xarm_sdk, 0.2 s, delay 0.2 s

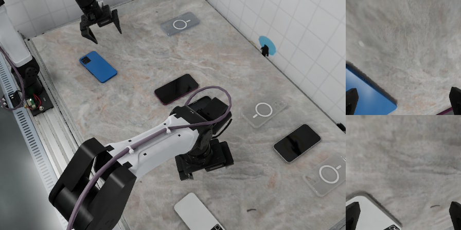R 312 -263 76, 22 -19 -96, 91 -31 27, 91. L 309 338 74, 23 -20 -95, 91 -29 28, 91. Camera 69 -465 832, 29 45 -85, 84 -54 0
right.set_servo_cartesian([312.0, -263.4, 76.0, 164.4, 6.0, 69.3])
right.set_gripper_position(830)
left.set_servo_cartesian([309.5, 338.2, 73.6, 163.5, 6.4, 70.4])
left.set_gripper_position(834)

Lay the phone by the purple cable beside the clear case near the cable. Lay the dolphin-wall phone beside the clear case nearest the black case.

right.set_servo_cartesian([250.5, -290.8, 86.4, 171.4, 23.6, 86.9])
right.set_gripper_position(838)
left.set_servo_cartesian([248.5, 330.8, 82.6, 171.0, 22.4, 87.0])
left.set_gripper_position(844)
